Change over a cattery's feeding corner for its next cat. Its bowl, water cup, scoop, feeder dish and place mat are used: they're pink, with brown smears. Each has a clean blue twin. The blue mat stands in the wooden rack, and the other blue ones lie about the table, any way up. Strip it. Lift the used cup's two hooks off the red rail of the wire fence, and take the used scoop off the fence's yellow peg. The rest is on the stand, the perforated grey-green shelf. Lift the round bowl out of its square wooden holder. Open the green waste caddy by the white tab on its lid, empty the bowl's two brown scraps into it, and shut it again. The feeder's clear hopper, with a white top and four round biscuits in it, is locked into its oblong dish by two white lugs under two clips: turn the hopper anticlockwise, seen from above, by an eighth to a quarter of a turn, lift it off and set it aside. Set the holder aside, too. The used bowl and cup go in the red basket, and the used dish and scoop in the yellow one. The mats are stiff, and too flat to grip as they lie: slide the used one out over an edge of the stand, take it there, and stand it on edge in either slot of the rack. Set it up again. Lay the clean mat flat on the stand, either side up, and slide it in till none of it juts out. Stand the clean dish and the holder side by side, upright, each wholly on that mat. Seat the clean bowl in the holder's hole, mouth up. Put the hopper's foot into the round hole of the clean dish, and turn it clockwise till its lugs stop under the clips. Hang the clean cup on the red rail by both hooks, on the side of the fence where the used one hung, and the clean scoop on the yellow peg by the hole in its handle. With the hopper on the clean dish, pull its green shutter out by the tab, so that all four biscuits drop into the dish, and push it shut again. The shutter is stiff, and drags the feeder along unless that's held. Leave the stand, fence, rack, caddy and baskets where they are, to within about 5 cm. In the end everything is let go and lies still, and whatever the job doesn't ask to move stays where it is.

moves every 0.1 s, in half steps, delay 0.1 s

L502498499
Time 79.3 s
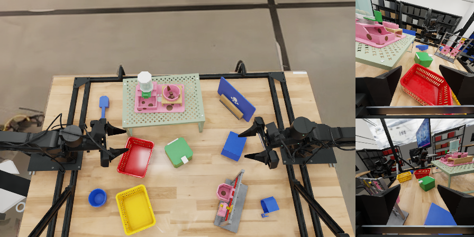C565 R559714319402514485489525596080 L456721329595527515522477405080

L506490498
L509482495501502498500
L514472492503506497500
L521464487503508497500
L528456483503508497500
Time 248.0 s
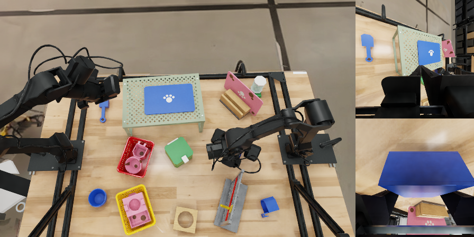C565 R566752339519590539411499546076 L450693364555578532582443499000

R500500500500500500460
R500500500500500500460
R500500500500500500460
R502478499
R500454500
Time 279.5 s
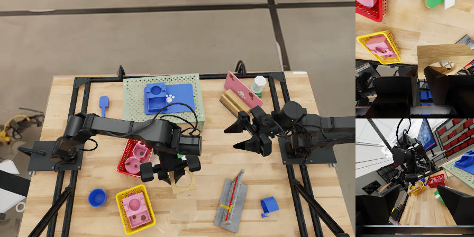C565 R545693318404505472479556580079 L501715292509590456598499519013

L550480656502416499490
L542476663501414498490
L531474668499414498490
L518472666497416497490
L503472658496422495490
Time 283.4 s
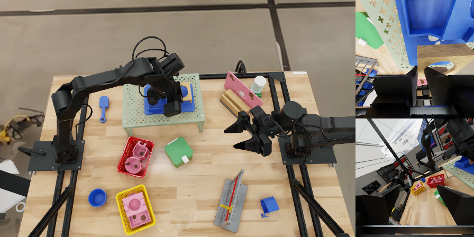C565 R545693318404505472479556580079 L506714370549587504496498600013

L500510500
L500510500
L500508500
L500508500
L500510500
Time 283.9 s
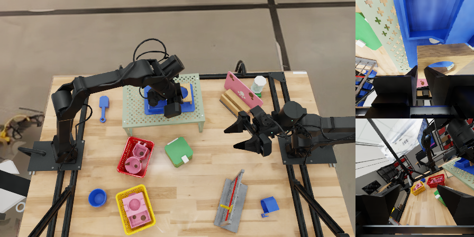C565 R545693318404505472479556580079 L506716370549587504496498600013

L500510500
L500510500
L500512500
L499506498
hold
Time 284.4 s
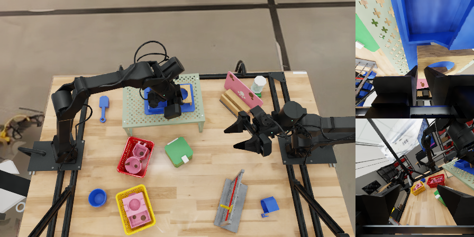C565 R545693318404505472479556580079 L506719370549587504496498600013

hold
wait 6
L500500500500500500516
L500502500500500500516
L498500501500500500514
hold
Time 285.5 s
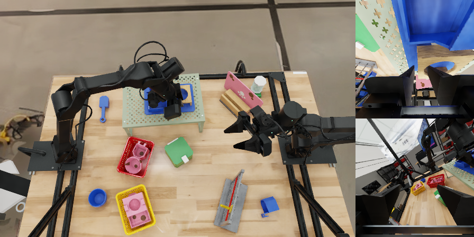C565 R545693318404505472479556580079 L506719370549587504496498600026

hold
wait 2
L496488501
L496470499
L492464500
L493462498
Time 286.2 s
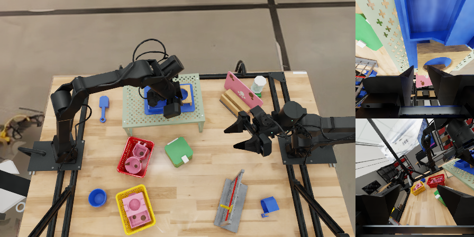C565 R545693318404505472479556580079 L506715370549587504496498600028

L496478499
L498492501
hold
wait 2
R506500486498494499500
R523498445489480493500
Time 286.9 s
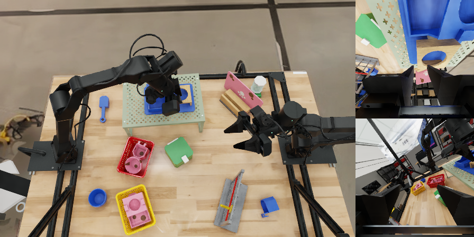C565 R545693317404505472479556580079 L505711370549587504496498600028

R550498402482466482500
R576500382478456475500
R593502391479454473500
R592504415482460474500
R566502447489474483500
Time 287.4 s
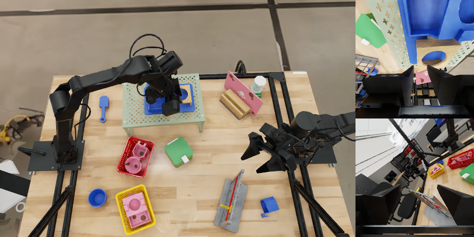C565 R562692294419514443468571562079 L505711370549587504496498600028

R527502479496490493500
R506498498
hold
hold
hold
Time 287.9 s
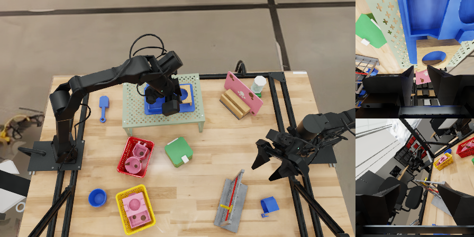C565 R568692290425516436468576557079 L505711370549587504496498600028

hold
R499506496501498496500
R500518485504496486500
R502540472510494472500
R510562457517490459500
R517578453528488452500
R531592451539486449500
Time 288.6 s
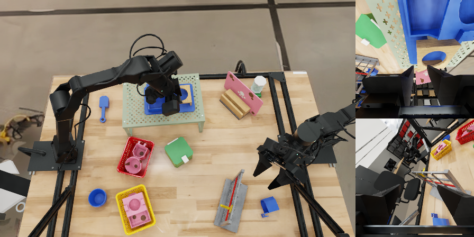C565 R570700283434536434479576562079 L505711370549587504496498600028

R547596453548484450500
R561598461557482454500
R567588474562480463500
R569580486565478472500
R566566497565478481500
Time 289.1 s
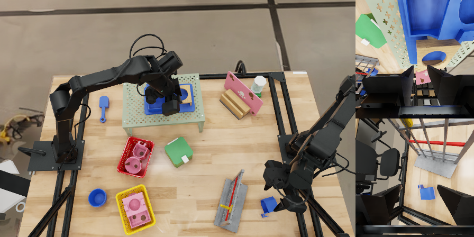C565 R583724274466583456491544589079 L505711370549587504496498600028

R557550504559478489500
R547536509551480495500
R534524509539484499500
R520514504523492501500
R507506502509498502500
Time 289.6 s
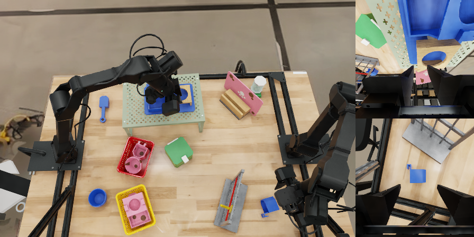C565 R596734276477597491477503597079 L505711370549587504496498600028

hold
hold
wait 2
R498508501500500500491
R496518499502500499491
R495526497502500499494
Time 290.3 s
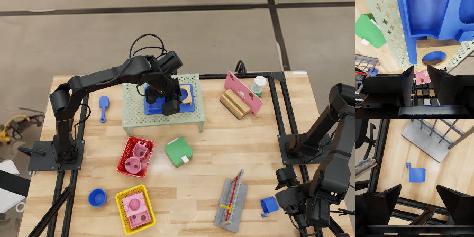C565 R596735276476597493477501597074 L505711370549587504496498600028

R493528498
R496524499
R496524499
R493526498
R496522499
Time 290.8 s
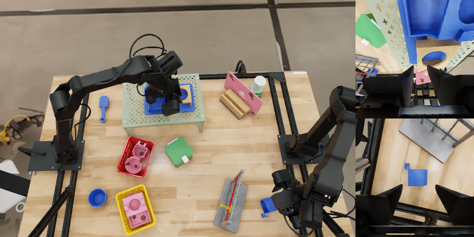C565 R594742276476597494477500597071 L505711370549587504496498600028

R496522499
R493526498
R495524497
R495522497
R495526497
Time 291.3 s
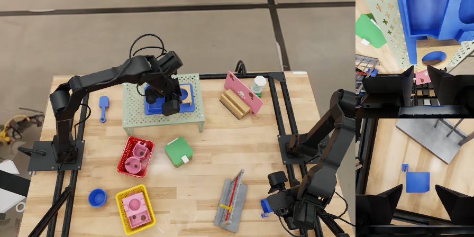C565 R593747275476597494477500597071 L505711370549587504496498600028

R496522499
R496520499
R496520499
R498514499499500498460
R500506500500500500460
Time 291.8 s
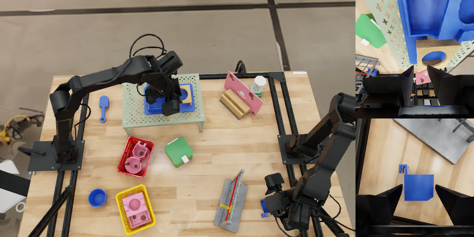C565 R592752275476597494477500597065 L505711370549587504496498600028

R500500500500500500460
R501500502500500500460
R501500502500498500460
R500502500500500500460
R501478502
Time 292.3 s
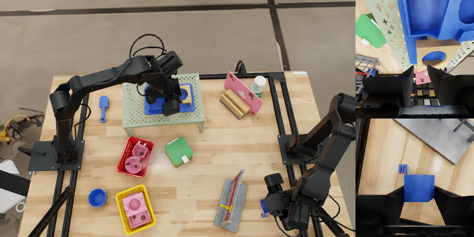C565 R591753275476597494477501597050 L505711370549587504496498600028

R502456501
R500442500
R501442502
R498464499
R500490500
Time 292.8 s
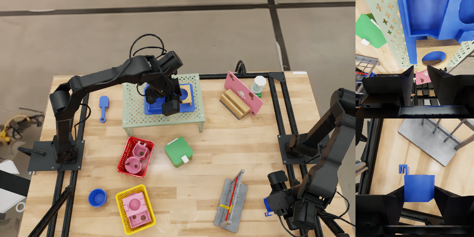C565 R592743275476597494476500597050 L505711370549587504496498600028

hold
hold
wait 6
R486480487488498503490
R446426460461494518490
R404354445437492540490
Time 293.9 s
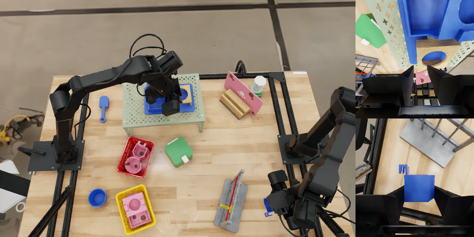C565 R589739274474596488476506597050 L505711370549587504496498600028

R384296461428490561490
R400288494438494566490
R439344512461498551490
R478430509484498523490
R496484501
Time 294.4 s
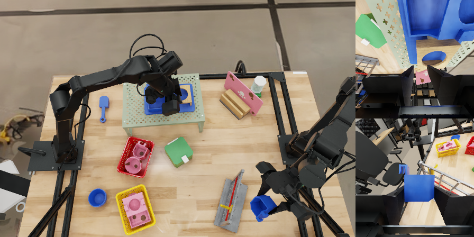C565 R567699267441561447460535585050 L505711370549587504496498600028

hold
hold
hold
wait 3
R487498498501500502490
R453496497505502511490
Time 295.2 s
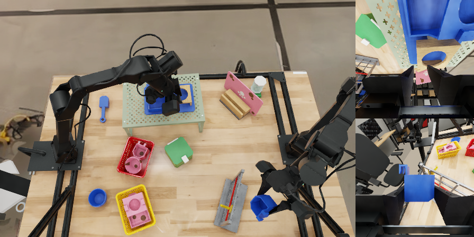C565 R567698267441561446460536584050 L505711370549587504496498600028

R410494498512502519490
R368492504519502528490
R337494521522502533490
R323504544525504536490
R327510564529506535490
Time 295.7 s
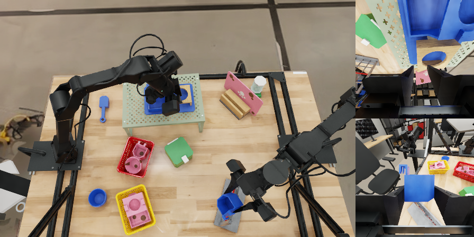C565 R538698270429554455456516588050 L505711370549587504496498600028

R346516573529506529490
R381516571526504524490
R427512549515504514490
R472504519506502507490
R496500501
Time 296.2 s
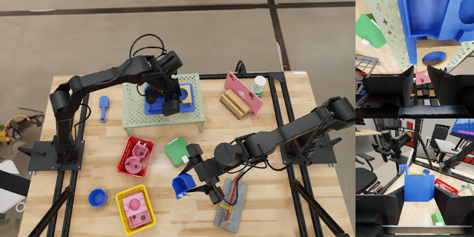C565 R508703285418547467459490590050 L505711370549587504496498600028

hold
hold
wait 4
L501494483501506498500
L506476436512526492500
L505454376525554484500
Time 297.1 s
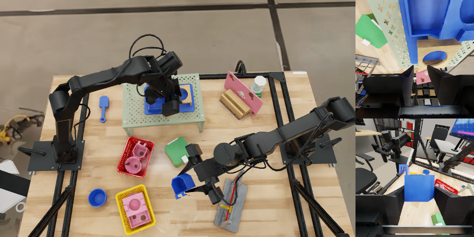C565 R508703285418547467458490590050 L505710367550586503499497600028

L494436325532576476500
L472430298539588470500
L449434292542590465500
L430442306541588461500
L423454337535576463500
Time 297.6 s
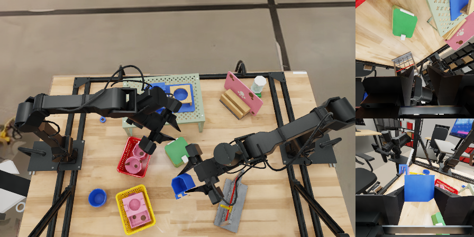C565 R508703285418547467458490590050 L502694323567573485557462573028

L429468379526560469500
L452482429515536481500
L479492473505516490500
L496500493
hold
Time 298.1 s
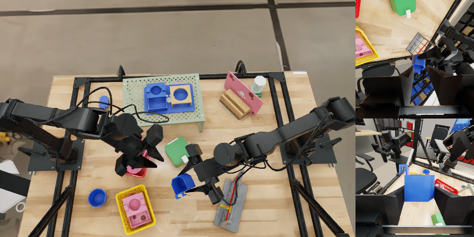C565 R508703285418547467458490590050 L491687301572563470569441541028

hold
hold
L519506480505510496500
L551516439516528485500
L558520427520534482500
L531512457509520489500
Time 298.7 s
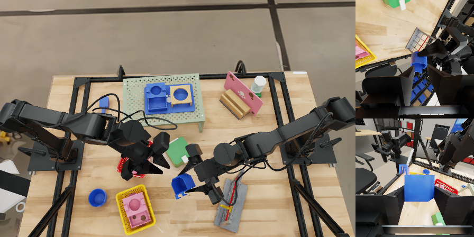C565 R508703285418547467458490590050 L498689294571561466570435529028

L508504491501506498500
hold
hold
hold
hold
L500502500501500502540
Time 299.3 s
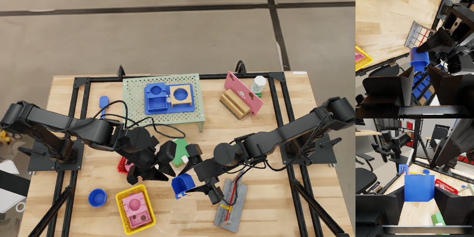C565 R508703285418547467458490590050 L500690291571560463569432524028

L500500500500500500540
L499498498500500500533
L499500498500500500514
L500498500500500500505
hold
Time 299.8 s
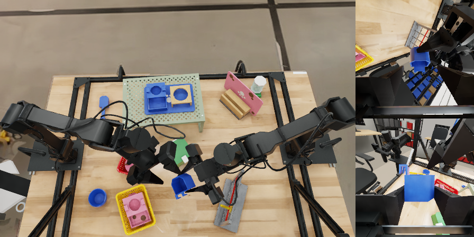C565 R508703285418547467458490590050 L500690291571560463570432523073

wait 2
L507506496
L512510492
L511508495
L509508495
L513508494
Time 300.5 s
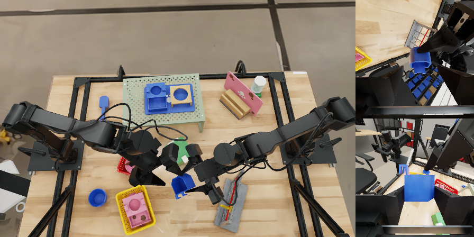C565 R508703285418547467458490590050 L502692290571560462570432523073

L512510492
L510508493
L509506495
L508504498
L507506496
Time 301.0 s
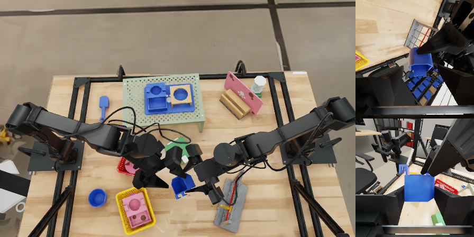C565 R508703285418547467458490590050 L504694288571560462570432523073

L509506495
L509506495
L507506496
L508504498
L508506498
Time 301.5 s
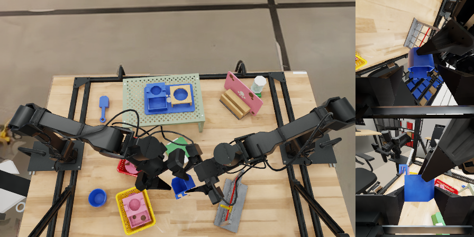C565 R508703285418547467458490590050 L506695287571560462570432523073

L506504498
L506504498500502500500
L505504496
L507508496
L507506496
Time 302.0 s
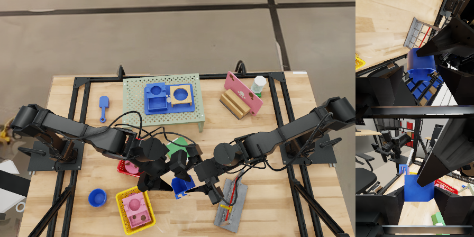C565 R508703285418547467458490590050 L508696287570560462570432523073

L508504498
L504502499499500498460
L502502501500498500460
L500500500500500500460
L500498500500500500460
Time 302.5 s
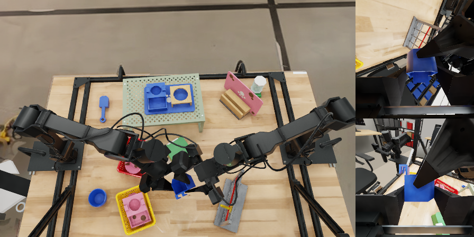C565 R508703285418547467458490590050 L509697286571560462570432523054

L500500500500500500460
L501500502500500500460
hold
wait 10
R500500500500498500516
R500498500500498500516
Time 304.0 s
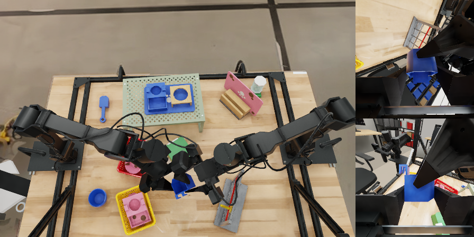C565 R508703285418547467458490590050 L509697286570560462570432523054

R500500500500500500514
hold
hold
hold
hold
